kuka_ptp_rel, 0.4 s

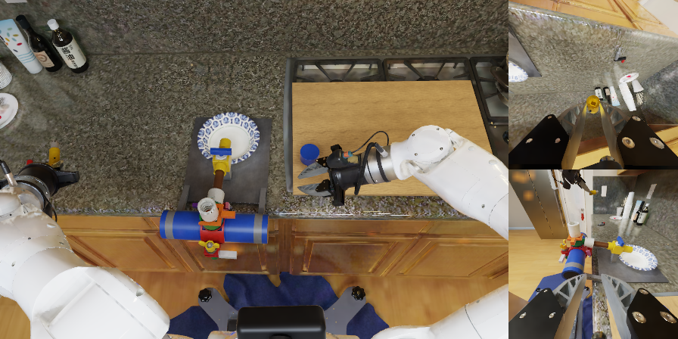R joints 60 -47 -76 -101 101 -13 56, 410 -61 203, 6 86 -50, 100 -7 1, 23. L joints 95 95 -36 -114 25 -1 36, 432 506 294, 74 24 -63, -18 97 16, 22. Camera -12 0 1031, 49 6 -87, 0 -100 -7

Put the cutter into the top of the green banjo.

L: PTP_REL {A1 -2.31, A2 -1.37, A3 -1.95, A4 -0.45, A5 -38.11, A6 -22.35, A7 -13.74}
L: GRIP(0.0)
